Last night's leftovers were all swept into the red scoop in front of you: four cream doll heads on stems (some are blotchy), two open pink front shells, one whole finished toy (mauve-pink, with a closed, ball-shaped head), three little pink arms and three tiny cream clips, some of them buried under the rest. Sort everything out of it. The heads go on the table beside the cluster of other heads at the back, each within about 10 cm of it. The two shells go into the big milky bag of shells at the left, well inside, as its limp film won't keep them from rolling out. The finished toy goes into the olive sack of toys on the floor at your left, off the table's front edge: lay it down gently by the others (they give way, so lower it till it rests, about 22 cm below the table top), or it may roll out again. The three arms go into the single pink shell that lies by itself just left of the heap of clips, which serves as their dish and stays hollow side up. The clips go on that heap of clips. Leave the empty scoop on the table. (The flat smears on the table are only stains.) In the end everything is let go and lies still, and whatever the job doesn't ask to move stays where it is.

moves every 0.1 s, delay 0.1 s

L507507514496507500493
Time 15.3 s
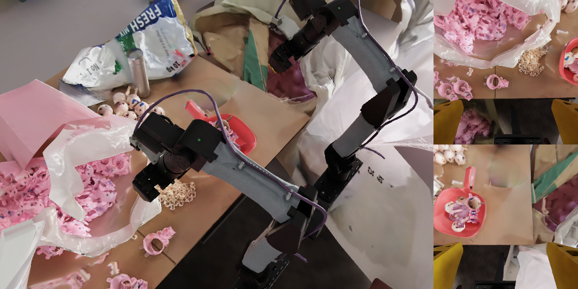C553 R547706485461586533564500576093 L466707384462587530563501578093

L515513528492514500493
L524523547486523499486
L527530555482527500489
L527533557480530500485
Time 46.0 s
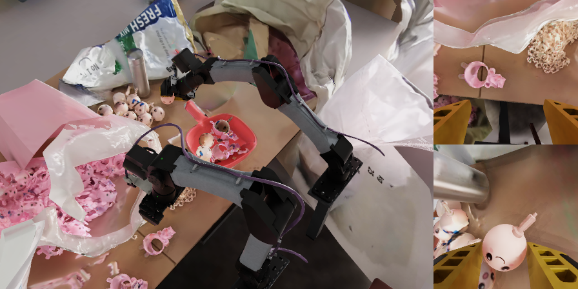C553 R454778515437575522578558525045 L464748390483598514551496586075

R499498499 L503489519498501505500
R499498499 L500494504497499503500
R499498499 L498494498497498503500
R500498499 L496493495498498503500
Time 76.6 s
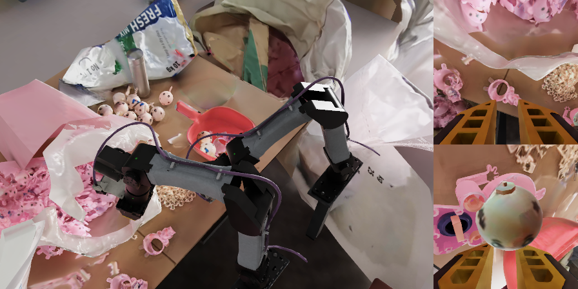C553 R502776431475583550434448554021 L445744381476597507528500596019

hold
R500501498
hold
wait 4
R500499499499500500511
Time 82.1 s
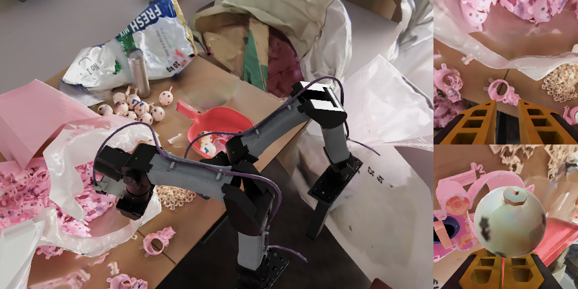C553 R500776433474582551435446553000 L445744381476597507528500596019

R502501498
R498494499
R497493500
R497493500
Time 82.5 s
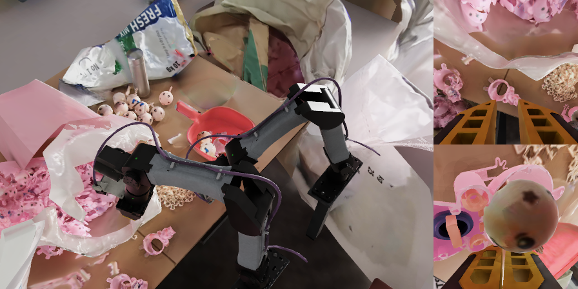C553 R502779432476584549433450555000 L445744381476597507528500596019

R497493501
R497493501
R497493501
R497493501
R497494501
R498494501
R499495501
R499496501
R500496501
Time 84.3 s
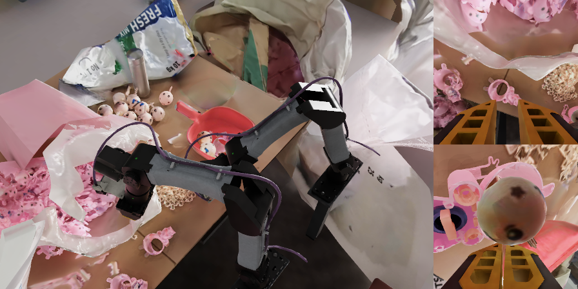C553 R502777432476583549433449554000 L445744381476597507528500596019

R503468481497498500507
R498474484490492494518
R495481488483485488512
R491486488478479483526
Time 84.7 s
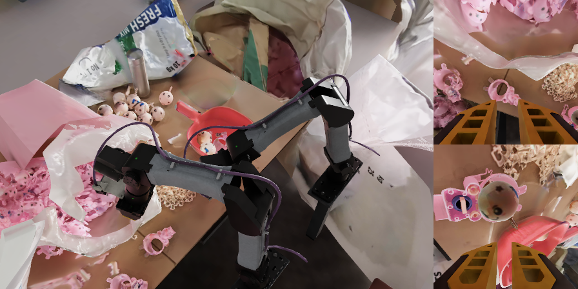C553 R500766427473585545431450552016 L445744381476597507528500596019

R489488490475475480518
R489491488474473480525
R492499484474471478517
R501518483478474478514
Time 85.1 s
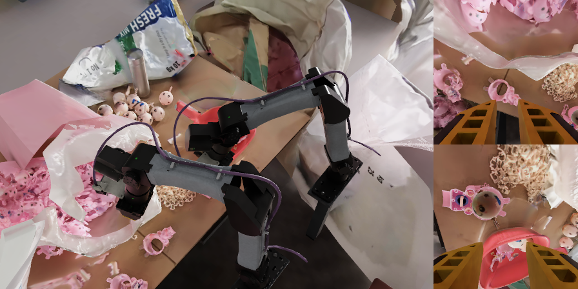C553 R493755427475594522417467546049 L445744381476597507528500596019

R508530483481478479506
R512529484486485483500
R508523486490491488500
R504517489492495492500
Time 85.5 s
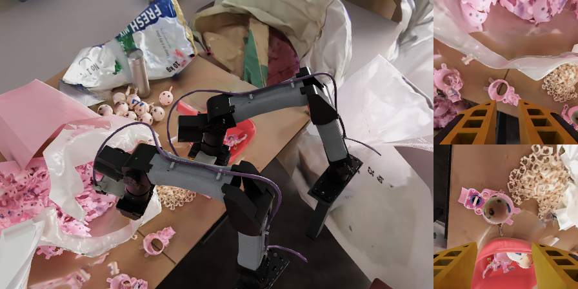C553 R493757426486599507407485533059 L445744381476597507528500596019

R502515491493497494500
R502516492494498494500
R501516493494499495500
R501514495495499495500
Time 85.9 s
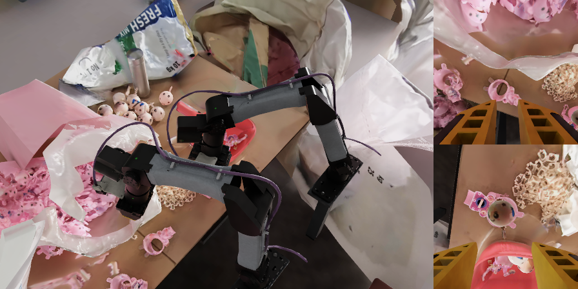C553 R493758424489599504405488530059 L445744381476597507528500596019

R501509497497500497500
R501503498
hold
hold
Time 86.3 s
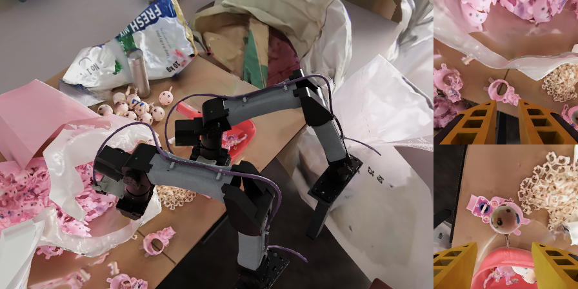C553 R494761423492600500405492530059 L445744381476597507528500596019

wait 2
R499511501
R498524501
R498533501
R496540501
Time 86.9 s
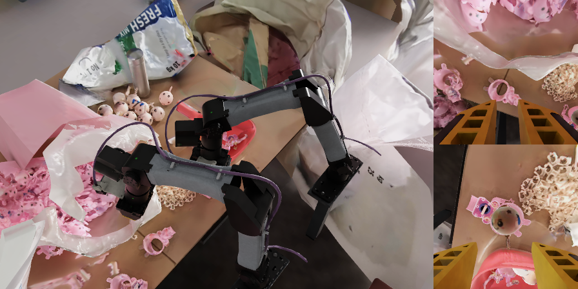C553 R494763423493600500405493530059 L445744381476597507528500596019

R493535501
R491527500500500503500
R492521500500500504500
R493519501500500504500
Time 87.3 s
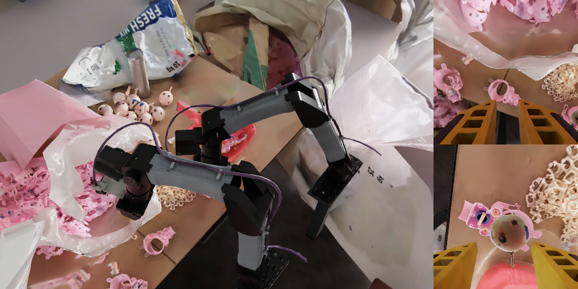C553 R494772423495600500405495530059 L445744381476597507528500596019

R495517501
R496513501
R496511501
R497510501
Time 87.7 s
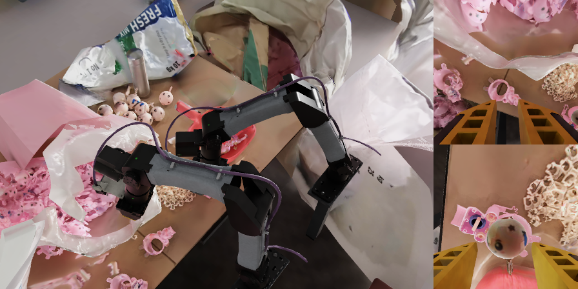C553 R493773423493600500405493530059 L445744381476597507528500596019

R498510501500500501495
R499511501500500500495
R499509501500500500491
R499506501500500500493
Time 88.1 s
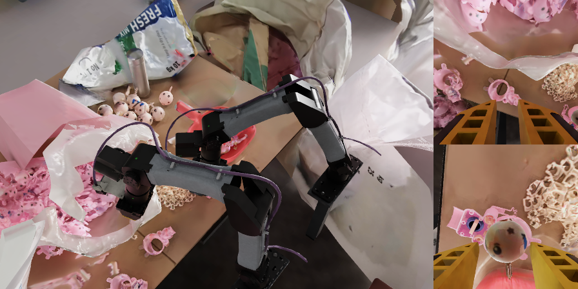C553 R493775423492600500405493530054 L445744381476597507528500596019

R499502500500500501490
R501501500500500500493
R502501500500500499460
R502501500500500499460
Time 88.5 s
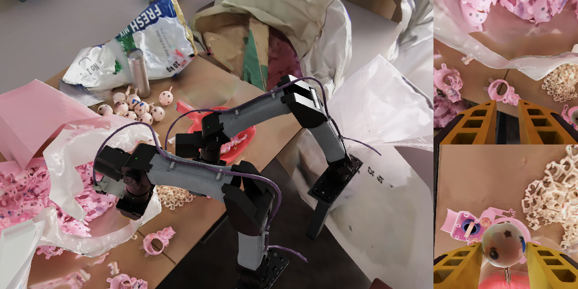C553 R492776423491600500405492530044 L445744381476597507528500596019

R502501500500500499460
R502501500500500499460
R502501500500500499460
R502492500
R502484500
R502471500
R502459500
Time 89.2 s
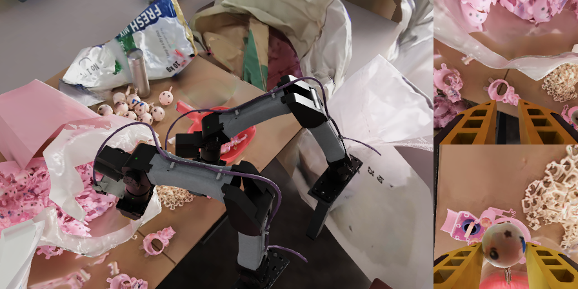C553 R493776423492600500405492530043 L445744381476597507528500596019

R500446500
R502439500
R505445500
R508452501
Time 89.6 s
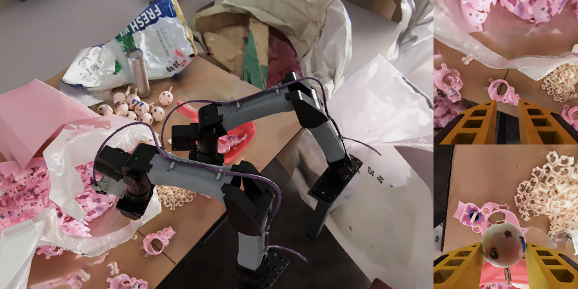C553 R491766423492600500405493530043 L445744381476597507528500596019

R509464501
R508470500
R506475500
R503475500500500503490
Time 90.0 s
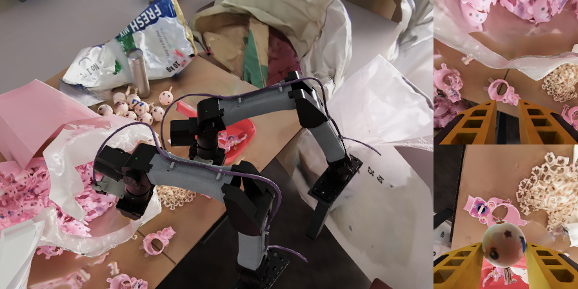C553 R492761423495600500405495530043 L445744381476597507528500596019

R501475500500500504490
R501475500500500504490
R501477500500500505490
R500482500500500504490
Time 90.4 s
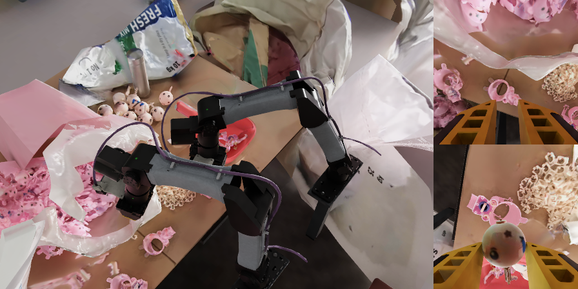C553 R493759423495600500405495530043 L445744381476597507528500596019

R500490500
hold
R500504500
R500504500
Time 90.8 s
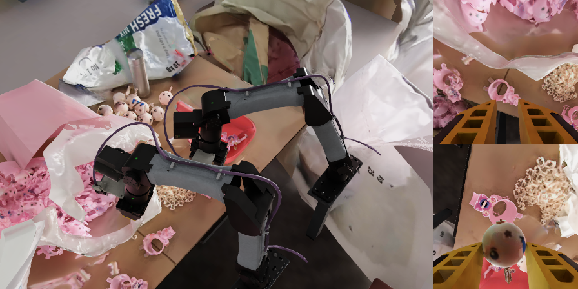C553 R493754424491600500405492530043 L445744381476597507528500596019

R500504500
R500504500
R500504500
R500504500
R500504500
R500504500
R500504500
R489505512500508503490
R477506524500515506490
R462508540500525511490
R448510551501533515490
R439509555499537520490 L511505511498507498500
R435506555497538522490 L522509521497514495500
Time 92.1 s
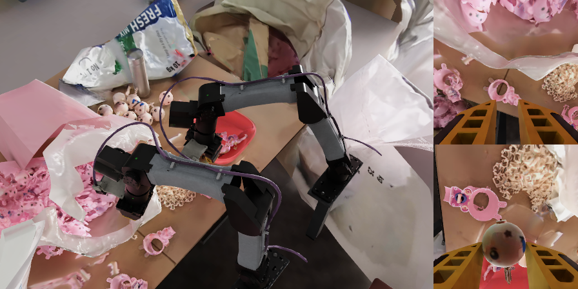C553 R486757435486599502415487550043 L445744381476597507528500596019

R434503555496538524490 L537517535495523492500
R431501556496538525490 L548523544494530489500
R430501557494536525490 L555526547494534487505
R429502559493535525490 L555528547494535486505
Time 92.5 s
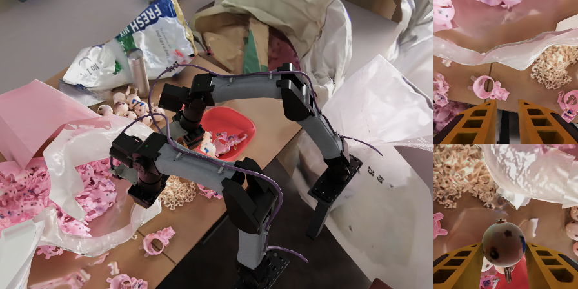C553 R471760451471595506441477578043 L455747393482598508549502587020

R433507557493531523490 L556530547495535485500
R439512553493528522490 L557531547496535484500
R455525535495519516490 L554529542498533485500
R468535520497512512490 L550525539499530486500
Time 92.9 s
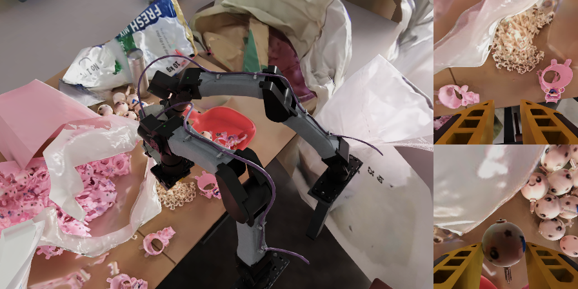C553 R455764468459590512471474592043 L471755410496600507577498564024

R476533508498506510490 L538519529500524488500
R481531505499504509490 L529514523501518490500
R482527503499503508490 L517507514501511494500
R483524503499502507490 L509502510502507496500
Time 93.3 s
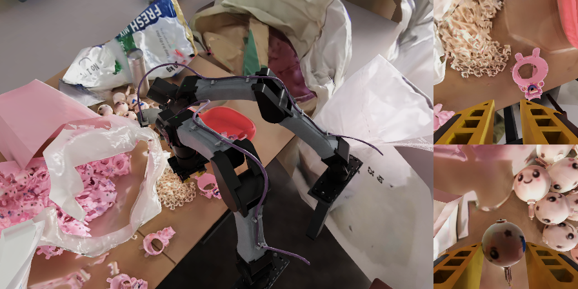C553 R452774471456589514478475594043 L482761417508600505589491546024

R484517503499502507490 L506500508501504497500
R486512502499501506490 L505500507501503497500
R487509502499501505490 L505500506501503497500
R488508502499502505490 L505502505501503497500
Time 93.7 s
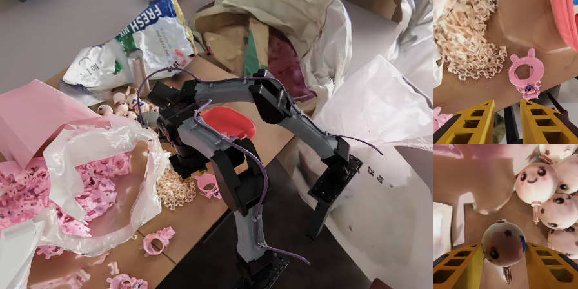C553 R451777471455588514478474594043 L483761419508599506590490543024

R488508502499502505490 L505502504500503497500
R488508502499502505490 L504501503
R490507501499501504490 L503500501
R493504501500501503490 L502499499
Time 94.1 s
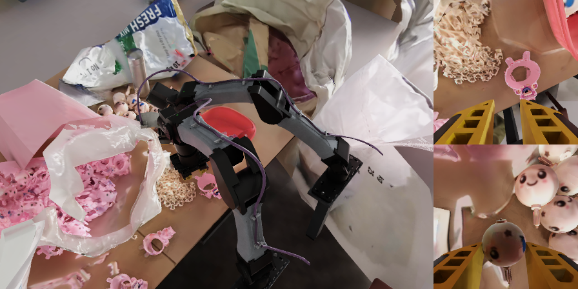C553 R450778471453587514480474594043 L484761420511599506590488541024

R496502501 L501500498
R498502501
R500502500
R501502500
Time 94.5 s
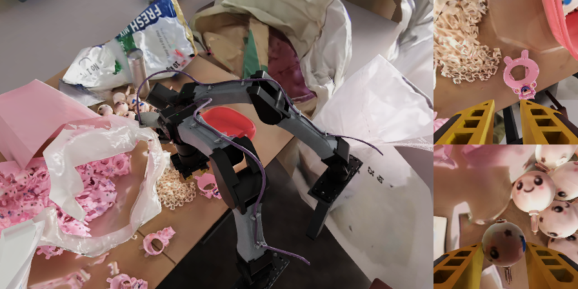C553 R448778471451586514481474595043 L484761420511599506590487541024

R501502500
R501502500
R501502500
R501502500
R501502500
R501502500
R501502500
R501502500500500499514 L499512499501502500500
R501502500500500499512 L500525499501504499500
R501502500500500499511 L501538500501504499500
R501498500 L502546502501503499500
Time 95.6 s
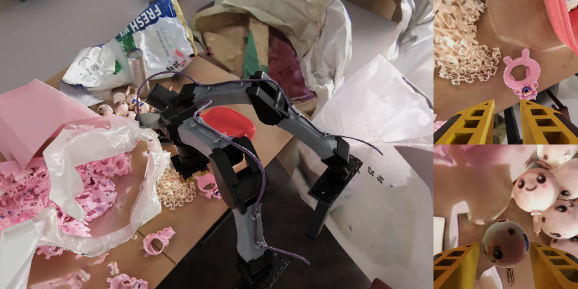C553 R448780471452586514481474595054 L485764419512599505591487539024

R508478498 L501541505
R515463496 L500532507503501501500
R524451497499502501500 L499523509504500502500
R527433500498505502500 L501520508504500501500
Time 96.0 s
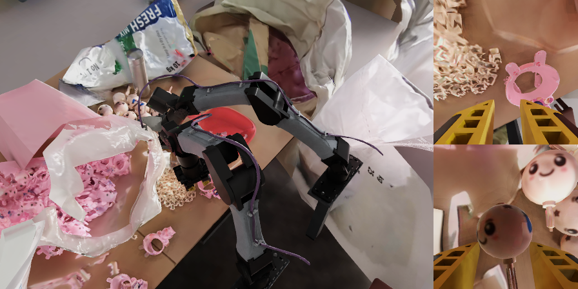C553 R451783471455588513480476595054 L485775419514599503592486538024

R526432510493515501500 L501516505
R528443520487525497500 L502512503
R531459528483532493500 L502509502501500500495
R534469530482536490500 L502509501
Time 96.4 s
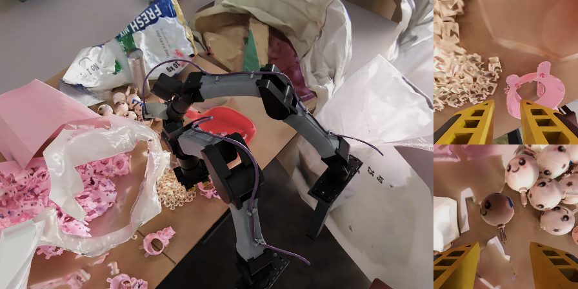C553 R456768474457589514493481598054 L485777420513599505592486537023

R537485526481537489500 L503509500501500500489
R542499520480537487500 L503510500500500500492
R543503516481536489500 L503508500500500499491
R538496517485535493500 L501505502501500500495
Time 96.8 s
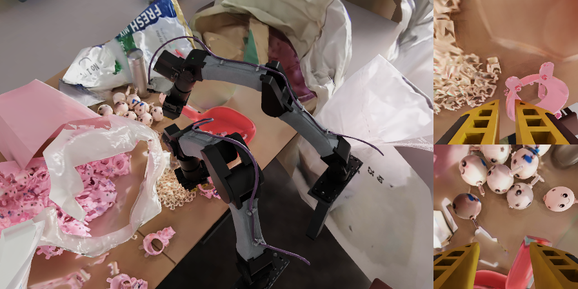C553 R463761484466593515528495596054 L486779420513599505592486537010

R530491514489529497500 L500503501501499500492
R522487511492523499500 L499503499500499501494
R514487505495514500500 L499493499499499501495
R510486500497508500500 L499483498499499501495
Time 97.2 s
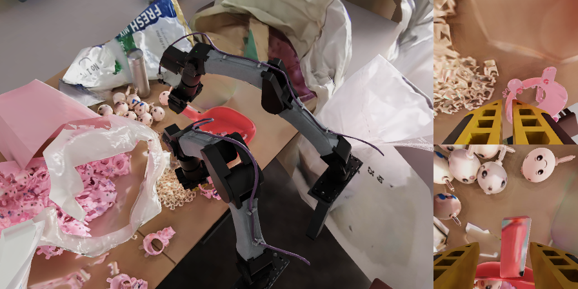C553 R470762489474596513553503585054 L486779420514599506592485536006

R508485499498504500500 L499466498
R507485499 L499450498
R506485499 L499438499
R506486499 L500432496
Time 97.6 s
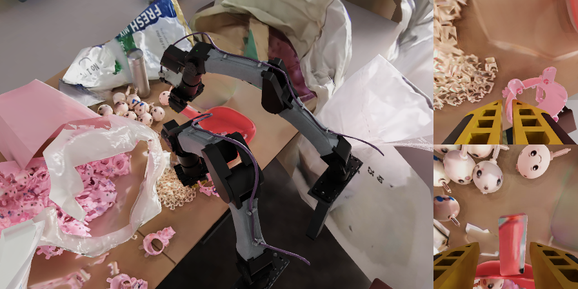C553 R470762490474596513557504582054 L485774421514599505592485537006

R506488499 L503441493
R505490500 L505453490
R503490501 L506469488
R501489501 L505478489
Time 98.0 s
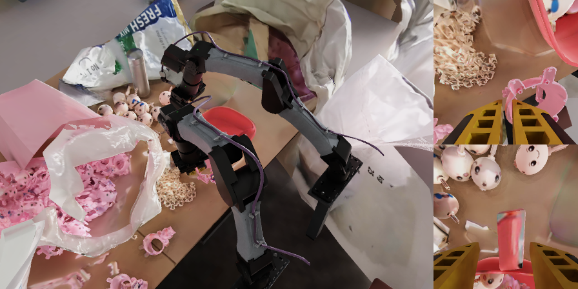C553 R472761489476596512558504582054 L485760422514599507592485536006

R499489500 L503481492
R498490499501500503500 L501481495
R498491499 L499483498502500502495
R499494499 L499489499
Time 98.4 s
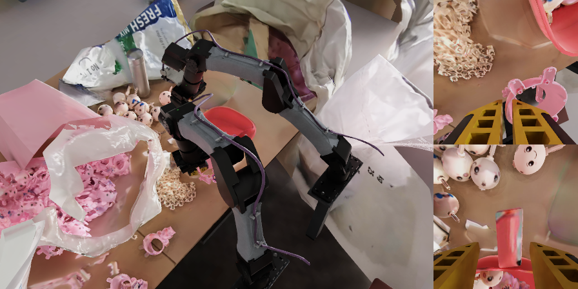C553 R472759490475596512558504581054 L486757420515599505592485537006

L499497499
R500506499 L499502499
R500509499 L498502499
R500508499 L499502500
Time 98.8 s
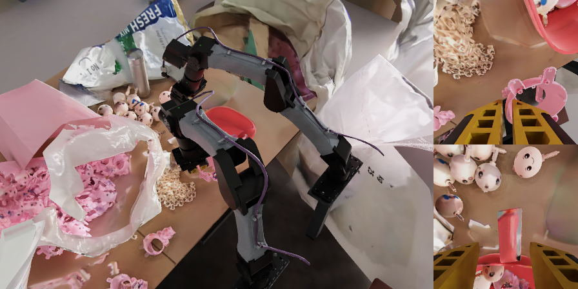C553 R472757489474596513558505581054 L486755420514599506592485537006

R499506500 L499502500
R497503501 L499502500
R496500501 L499502500
R496500501 L499502500
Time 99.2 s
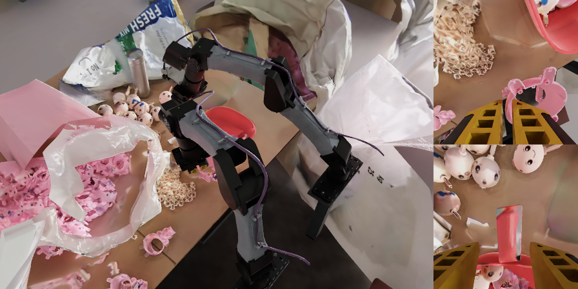C553 R473759489476596512558505581054 L486755420513599506592485537006

R496500501 L499502500
R497500501 L499502500
R498500501 L499502500
hold
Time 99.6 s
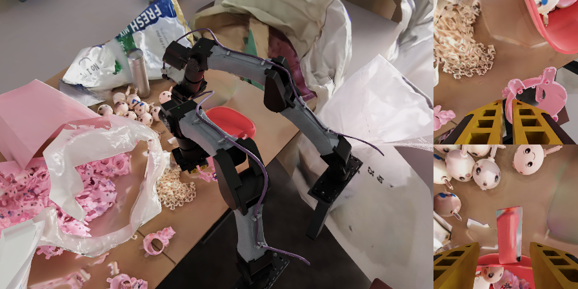C553 R473758489475596512558505581054 L486755420513599506592485537006

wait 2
L484498495505495507495
L467494490510491513495
L447487484517486520495
L432478484524483526495
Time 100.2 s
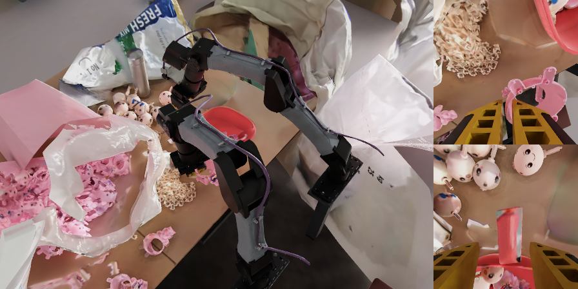C553 R473758489475596512558505581054 L482755417509599510591488541006

L424475486527484528495
L421475488528485529495
R500502500 L414480495524490526495
R500502500 L410484500521494522495
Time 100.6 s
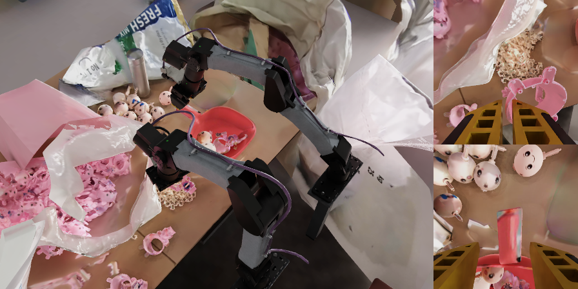C553 R472758490474596513558505581054 L462751407482594528581498559006

R500502500 L407490510515499516495
R500502500 L406499516510503510495
R500503500 L406501520508505508495
R500503499 L409501517507506507495
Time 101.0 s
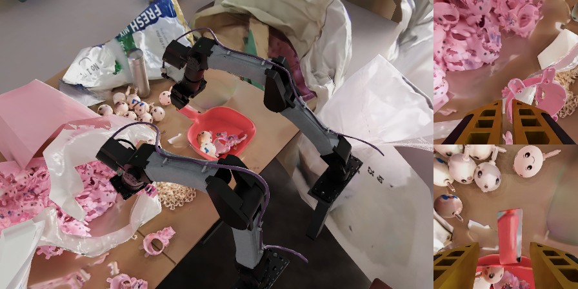C553 R472758490474596513558505581054 L434752405469589535576501565006

R501503499 L412502513506506506495
R501504500 L415505511505505504495
R501504500 L431514508504505501495
R501504499 L447523506503505499495
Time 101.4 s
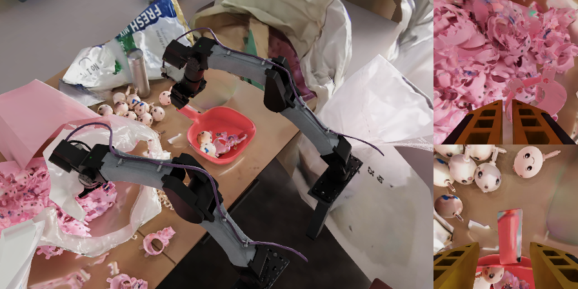C553 R472757490474596513558505581054 L404753408463585538577504564006

R501504499 L474529505502505497495
R501504500 L490531505502504497495
R501504500 L499527505502504498495
R501504500 L498524505503503500495
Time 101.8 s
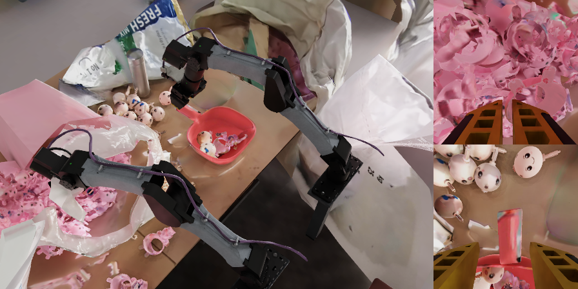C553 R472757490474596513558505581054 L394760407465586538577503563006

R501503499 L496518506504503501495
R501503500 L494511507504503502495
R501503499 L492504508505503503495
R501503499 L492504507504503503495
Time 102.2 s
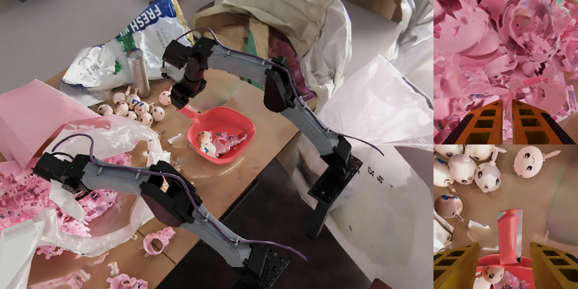C553 R472758490474596513558505581054 L396765407468587537578502563006

R501502499 L492504507504503503495
L493505506504503502495
L494505505503502501495
L496506503
